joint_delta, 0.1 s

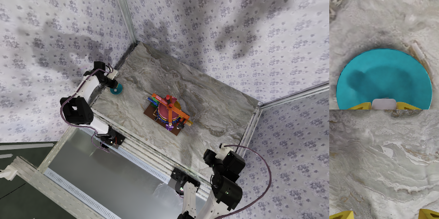R joints -2 65 81 -83 -2 -4, 223 -307 253, 38 1 -92, 3 -100 0, 43. L joints 30 101 71 -46 6 24, 323 481 67, 25 3 -97, 13 -99 0, 15. Camera 168 -44 942, 20 11 -97, 50 -87 0

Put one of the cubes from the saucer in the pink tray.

R500500500500500500501 L460443470479517494494
